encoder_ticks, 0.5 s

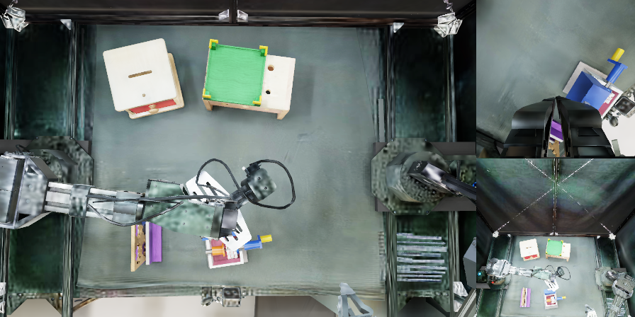R joints 59 14 -11 -30 115 46, -233 -218 241, 64 14 -75, -75 -10 -66, 40. L joints -8 18 -17 0 88 -45, -68 32 194, 0 -1 -100, -81 -58 1, 0. Camera -2 2 884, 6 -2 -100, 0 -100 2
2717,2212,1922,1708,3359,2568,40,1956,2256,1854,2044,3050,1541,0

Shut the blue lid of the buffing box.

2717,2212,1922,1708,3359,2568,40,1959,2254,1904,2044,3009,1535,0
